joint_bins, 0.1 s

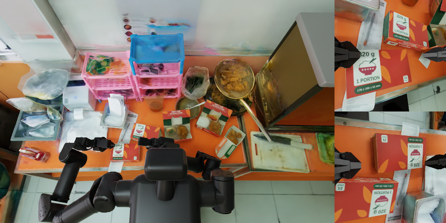R joints -24 -10 71 -124 50 85 75, 283 111 84, 12 50 -86, 99 -5 11, 0. L joints 39 53 26 -119 -5 -2 -72, 291 341 84, 16 -51 -85, -98 4 -21, 0. Camera -33 -9 1300, 42 0 -91, 1 -100 0

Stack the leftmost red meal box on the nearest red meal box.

128 128 128 128 128 128 128 0 128 128 127 126 126 128 130 0
